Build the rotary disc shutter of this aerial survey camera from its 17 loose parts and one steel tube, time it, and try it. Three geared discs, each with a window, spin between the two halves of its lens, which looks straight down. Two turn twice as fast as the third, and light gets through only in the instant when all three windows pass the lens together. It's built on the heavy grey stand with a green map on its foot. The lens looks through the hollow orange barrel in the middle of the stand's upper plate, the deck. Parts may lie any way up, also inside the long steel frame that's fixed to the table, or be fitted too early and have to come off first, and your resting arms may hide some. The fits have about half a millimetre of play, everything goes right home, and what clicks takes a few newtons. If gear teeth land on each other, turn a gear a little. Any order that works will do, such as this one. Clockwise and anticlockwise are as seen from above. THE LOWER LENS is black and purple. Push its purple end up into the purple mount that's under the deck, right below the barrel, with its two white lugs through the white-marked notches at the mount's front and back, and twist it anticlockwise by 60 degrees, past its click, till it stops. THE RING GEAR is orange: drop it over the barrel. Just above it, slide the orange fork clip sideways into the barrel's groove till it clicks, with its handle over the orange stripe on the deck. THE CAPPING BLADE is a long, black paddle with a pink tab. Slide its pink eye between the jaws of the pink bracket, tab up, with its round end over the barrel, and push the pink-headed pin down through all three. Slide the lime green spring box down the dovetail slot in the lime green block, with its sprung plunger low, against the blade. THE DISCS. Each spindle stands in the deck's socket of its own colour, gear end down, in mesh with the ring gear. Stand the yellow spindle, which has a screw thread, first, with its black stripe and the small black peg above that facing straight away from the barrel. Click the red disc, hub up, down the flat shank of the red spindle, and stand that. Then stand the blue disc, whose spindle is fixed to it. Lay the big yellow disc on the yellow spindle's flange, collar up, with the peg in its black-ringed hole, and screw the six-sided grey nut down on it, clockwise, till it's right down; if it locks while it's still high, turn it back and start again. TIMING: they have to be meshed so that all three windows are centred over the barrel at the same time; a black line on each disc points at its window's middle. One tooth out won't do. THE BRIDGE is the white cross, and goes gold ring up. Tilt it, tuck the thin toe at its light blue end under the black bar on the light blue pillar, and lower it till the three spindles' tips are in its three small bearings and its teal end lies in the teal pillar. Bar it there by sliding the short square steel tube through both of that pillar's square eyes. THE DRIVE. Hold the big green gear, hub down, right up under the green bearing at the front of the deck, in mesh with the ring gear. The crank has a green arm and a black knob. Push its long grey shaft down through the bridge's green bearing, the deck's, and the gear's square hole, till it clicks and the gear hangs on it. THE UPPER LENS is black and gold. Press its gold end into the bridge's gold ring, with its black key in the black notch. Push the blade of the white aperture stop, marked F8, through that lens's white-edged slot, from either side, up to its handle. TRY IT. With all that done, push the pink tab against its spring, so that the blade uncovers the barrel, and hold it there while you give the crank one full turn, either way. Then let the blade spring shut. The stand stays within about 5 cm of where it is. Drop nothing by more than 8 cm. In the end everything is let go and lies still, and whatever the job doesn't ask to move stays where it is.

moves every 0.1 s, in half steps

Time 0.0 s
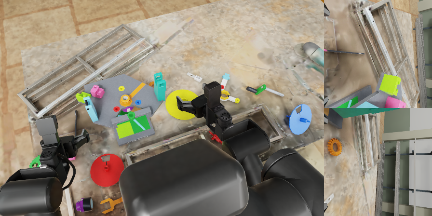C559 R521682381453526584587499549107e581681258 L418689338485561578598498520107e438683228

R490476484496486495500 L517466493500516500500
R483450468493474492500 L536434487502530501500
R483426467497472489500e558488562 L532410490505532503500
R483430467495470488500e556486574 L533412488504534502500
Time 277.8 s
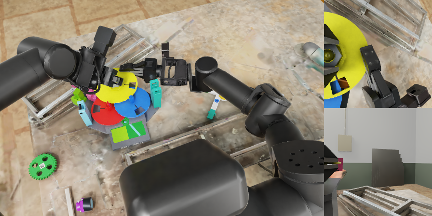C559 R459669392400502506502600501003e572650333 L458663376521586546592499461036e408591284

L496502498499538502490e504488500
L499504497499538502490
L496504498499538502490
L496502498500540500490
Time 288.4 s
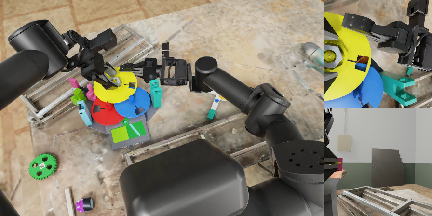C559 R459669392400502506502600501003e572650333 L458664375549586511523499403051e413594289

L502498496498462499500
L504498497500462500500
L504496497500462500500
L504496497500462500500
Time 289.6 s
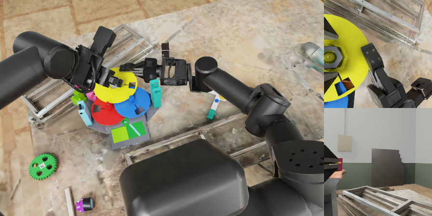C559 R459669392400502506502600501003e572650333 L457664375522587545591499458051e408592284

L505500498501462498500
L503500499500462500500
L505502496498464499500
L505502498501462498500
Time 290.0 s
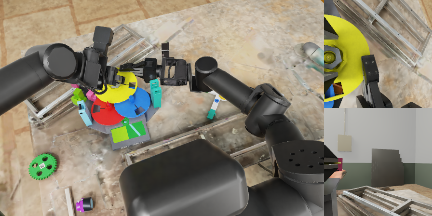C559 R459669392400502506502600501003e572650333 L457663376507586550599499486051e408594285

L505502498501462498500
L505504496498462499500
L504502497498462499500
L506502497500464500500
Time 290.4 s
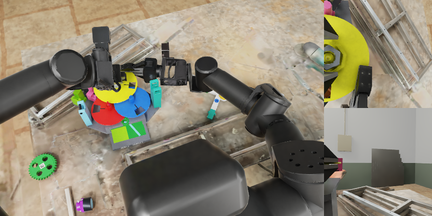C559 R459669392400502506502600501003e572650333 L456663376492586550599499516051e409596286

L506502497500464500500
L509502496499462497500
L508502497499462497500
L506502497500462500500
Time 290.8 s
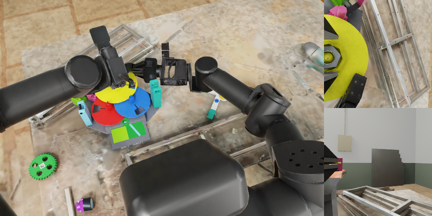C559 R459669392400502506502600501003e572650333 L456663376478586546590499545051e411599289

L506502497500462500500
L508504497498480499460e520492513
L508504497498496499460e509486505
L497498501502500501461
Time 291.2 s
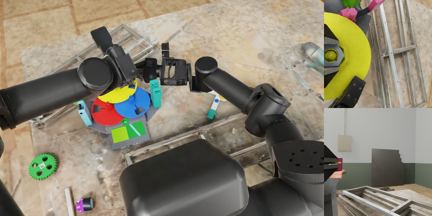C559 R459669392400502506502600501003e572650333 L458664375473587542583499555036e415598291

L499498502502500501465
L499498502500500500465
L499498502500500500465
L499498502500518500490
L499498502500534500490
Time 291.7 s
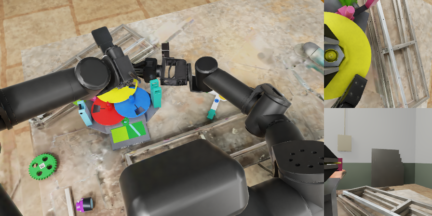C559 R460669392400502506502600501003e572650333 L458664375477587544588499547036e413598290

L497498501500538500490
L499498502502538501490
L499498502500540500490
L500498500500540500490
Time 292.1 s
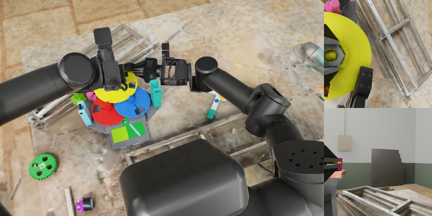C559 R460669392400502506502600501003e572650333 L458664375491587549598499519036e410595287

L498498499500538500490
L498498499500538500490
L499498502500538500490
L500498500500538500490
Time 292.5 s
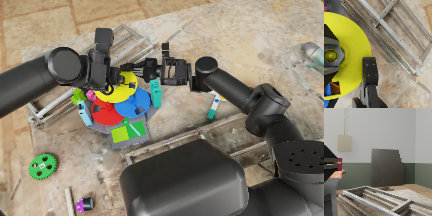C559 R460669392400502506502600501003e572650333 L458664375506587550599499490036e408593285

L500498500500538500490
L500498500498540499490
L500498500500540500490
L500498500500538500490
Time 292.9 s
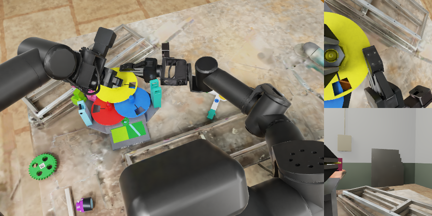C559 R460669392400502506502600501003e572650333 L458664375520587546592499460036e408592284

L501498498500538500490
L500498500500538500490
L503498499500538500490
L502498501500538500490
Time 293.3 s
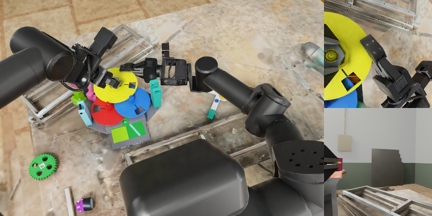C559 R460669392400502506502600501003e572650333 L458664375533587538576499436036e409591284

L502498501500540500490
L503500499500540500490
L503500499500538500490
L503500499498538499490
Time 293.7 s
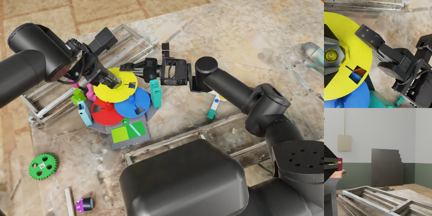C559 R460669393400502506502600501004e572650333 L457664375542587526554499416036e410591285

L504500497498540499490
L504502497500540500490
L504502497498538499490
L504502497498538499490
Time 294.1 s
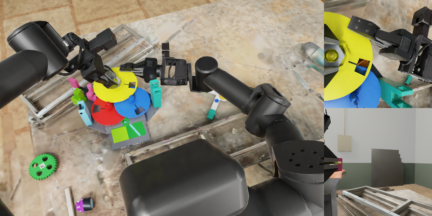C559 R460669393400502506502600501004e572650333 L457664375548587513528500404036e412593288

L504502497498540499490
L505502496498540499490
L506502497499524497490
L506502497499506497490
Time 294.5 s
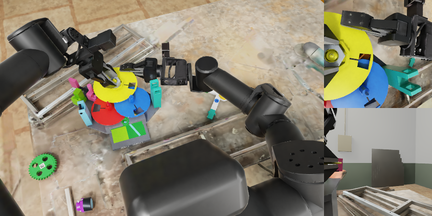C559 R460669392400502506502600501003e572650333 L457664375550587503507500400036e415596291

L506500497
L506500497
L506500497
L506500497
L506500497
L506500497
L505500498
L504500497
L504500497
L505500498
L504500497
L504500497
L504500497
L504500497
L505500498
L505500498
L504500497498502499518
L504500497498502499518
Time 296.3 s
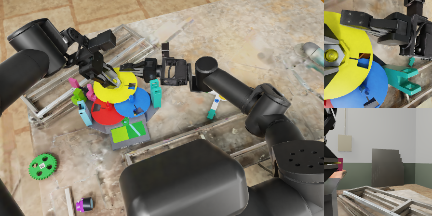C559 R459669392400502506502600501003e572650333 L458664374550586502506499400042e415596291

L504500500500502500514
L494502503
L494502503
L495500502
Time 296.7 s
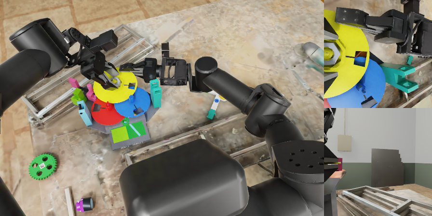C559 R459669392400502506503600501003e572650333 L458664374550586502506499400051e415596291

L495500502
L496500503500482500500
L496500503500464500500
L502496496500462500500
L503496495500462500500
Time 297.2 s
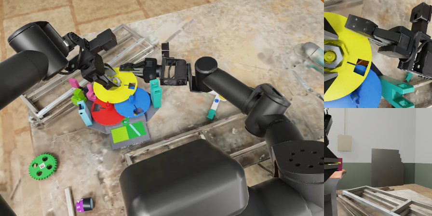C559 R459669392400502506502600501003e572650333 L457665375548586515531499405051e413593288

L505496496498462499500
L505496496498464499500
L505496498500464500500
L505496498500462500500
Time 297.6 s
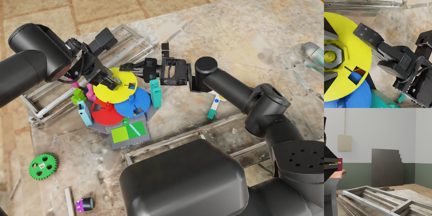C559 R459669392400502506502600501003e572650333 L457665375541587528557499418051e410590286

L506494497500462500500
L505494498500462500500
L505496498500462500500
L505498498499462497500e492516498
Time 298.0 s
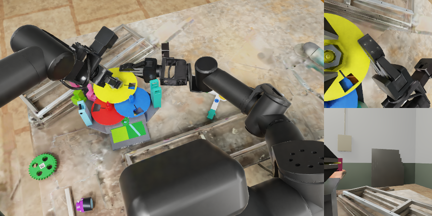C559 R459669392400502506502600501003e572650333 L458664376531587539579500439051e409590285

L504500497499464497500e491520500
L505500498499464497500
L506500497498480499460
L506500497498496499460
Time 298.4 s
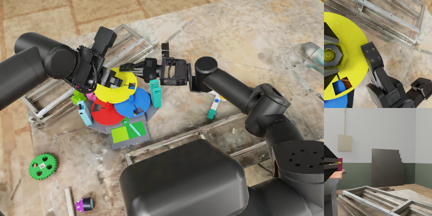C559 R459669392400502506502600501003e572650333 L458664375523587544590499455038e408592285

L503500499500500500461
L503500499501500498465
L503500499501500498465
L504500497500500500465
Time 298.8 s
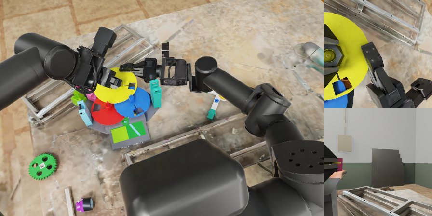C559 R459669392400502506502600501003e572650333 L458664375523587545590499456036e408592284

L504500497500518500490
L503500499500534500490
L501500498498538499490
L504500497500540500490
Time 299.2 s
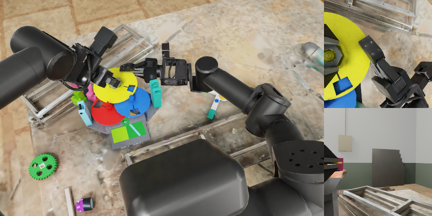C559 R460669392400502506502600501003e572650333 L458664375533587538577499436036e409592285

L502500496500540500490
L502500496500540500490
L501500498500540500490
L501500498498540499490
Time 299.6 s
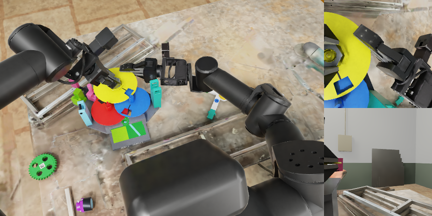C559 R460669392400502506502600501003e572650333 L458664375543586527554499416036e409592285

L501500498498538499490
L499500497500538500490
L499502497500540500490
L499502497500540500490
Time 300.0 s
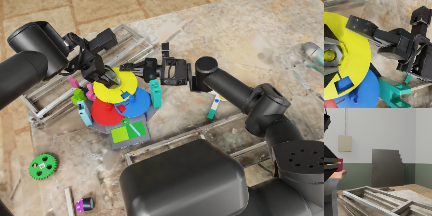C559 R459669392400502506502600501003e572650333 L458664375548586513527500404036e412594288

L499502497498540499490
L499502497498540499490
L498502499500522500490
hold
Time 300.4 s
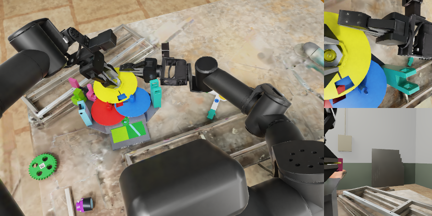C559 R459669392400502506502600501003e572650333 L458664375550586503507499400036e415597291

hold
hold
hold
R500500500500500500517 L501500498499500502517
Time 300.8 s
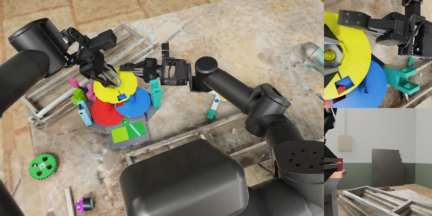C559 R459669392400502506503600501005e572650333 L458664375550586503506499400036e415597291

R500500500500500500517 L501500498499500502517
R500498500500500500512 L500500500500500500514
L499500502500500500505
hold
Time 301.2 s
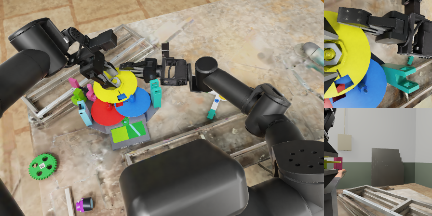C559 R460669392400503506503600501019e572650333 L458664375550587502506499400052e415597291

hold
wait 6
R523500499 L489480499
R545498496 L479462498
R557502498 L470450502
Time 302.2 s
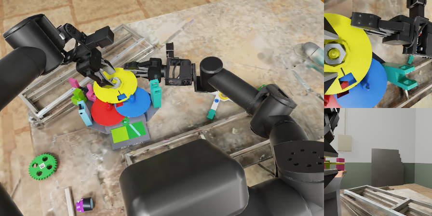C559 R465669392400503506503600502019e576650332 L455660374550587501506498400052e414595290

R556502495 L470448502
R556506497504490488500 L478460477504486493509
R556510500510482476500 L484470453508472488509
R558508510515480472508 L486476436506470488515
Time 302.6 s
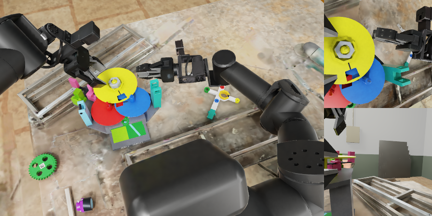C559 R476671390401514497513599506020e581645334 L450653369553584512520501402061e405590280

R560508511512480472508 L489476434507470486510
R562510512512482472509 L489478434507470486515
R562510512514482473506 L489478434506470488511
R562512510512482472507 L492476437509470487516
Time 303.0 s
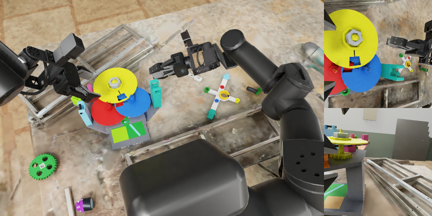C559 R489675391407534485531593518031e580634339 L447649356556577530543504410079e392589261

R562512510512482472505 L490476436509472487511
R562512510512480472507 L490478436507472486515
R562514507512480472505 L489476438507470486510
R562514507512480472507 L489476438508470488514
